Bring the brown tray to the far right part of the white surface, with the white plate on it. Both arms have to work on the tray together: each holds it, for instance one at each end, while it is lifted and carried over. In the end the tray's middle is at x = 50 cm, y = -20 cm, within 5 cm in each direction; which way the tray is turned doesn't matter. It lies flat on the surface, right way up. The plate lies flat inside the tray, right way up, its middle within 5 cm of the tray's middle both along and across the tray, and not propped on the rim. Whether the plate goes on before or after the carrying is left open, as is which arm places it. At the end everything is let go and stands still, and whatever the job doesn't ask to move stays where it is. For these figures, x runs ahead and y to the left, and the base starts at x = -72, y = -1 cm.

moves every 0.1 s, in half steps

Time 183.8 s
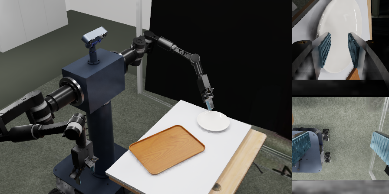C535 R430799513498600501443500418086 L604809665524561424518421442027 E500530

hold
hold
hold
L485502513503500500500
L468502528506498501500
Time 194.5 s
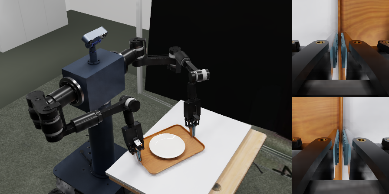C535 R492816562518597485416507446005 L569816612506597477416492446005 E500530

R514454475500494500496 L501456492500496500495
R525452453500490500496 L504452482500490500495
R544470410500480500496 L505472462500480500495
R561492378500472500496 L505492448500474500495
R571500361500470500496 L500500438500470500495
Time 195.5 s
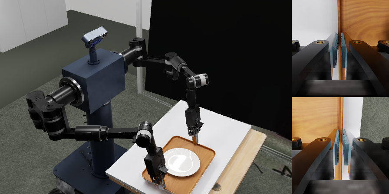C535 R521809509522597494448507415005 L569809587514597481446492416005 E500530

R540524442500488500496 L494524465500486500495
R514540482 L495540486
R503526498 L497528500
R500506497 L498508501
hold
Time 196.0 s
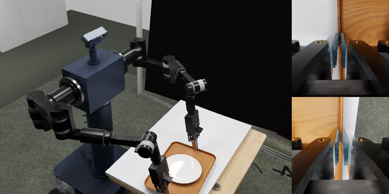C535 R525815501522597496452507413005 L569814582516597482451492413005 E500530

hold
R503510500499498498496 L498508501500496500495
R504518502498496497496 L498518504503494500495
R501520502 L497520502
R500516500 L497516500
R502508499 L500508500
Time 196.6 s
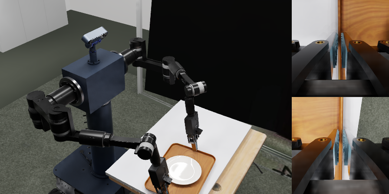C535 R525818502523597495453507412005 L569817583516597484452493412005 E500530

hold
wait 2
R500502497500500500534 L500500500498498501533
R500500497500500500534 L500500500498498501533
R499500498500502500529 L500500500500496500529
R500500500502500499510 L499500498500498500510
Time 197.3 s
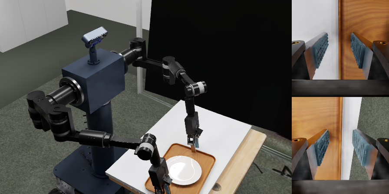C535 R525818501524597495454507411037 L569817583516597483452493412036 E500530

hold
hold
hold
R496482501 L498484504
R492466503 L495466506
R487440502 L491440509
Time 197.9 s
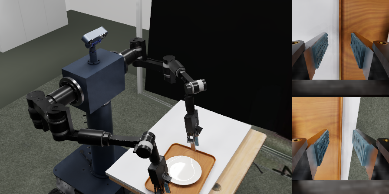C535 R524813502524597496454507411037 L568813584517597484452493412037 E500530

R481424504 L487424512
R484430502 L488430511
R488442501 L491444509
R494470502 L495470503
R498492501 L500492500
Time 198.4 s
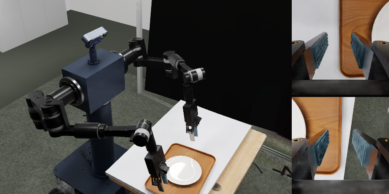C535 R521800502524597495454507411037 L566799585517597483452493412037 E500530

hold
hold
hold
hold
hold
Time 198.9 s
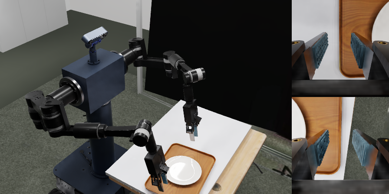C535 R521800502524597495454507411037 L566799585517597483453493412037 E500530

hold
hold
hold
hold
hold
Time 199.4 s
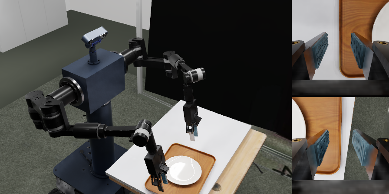C535 R521800502524597495454507411037 L566799585517597483453493412037 E500530

hold
hold
hold
hold
hold
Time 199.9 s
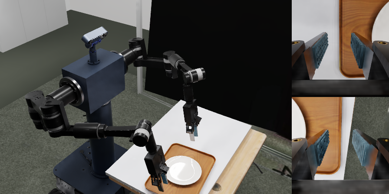C535 R521800502524597495454507411037 L566799585517597483453493412037 E500530

done
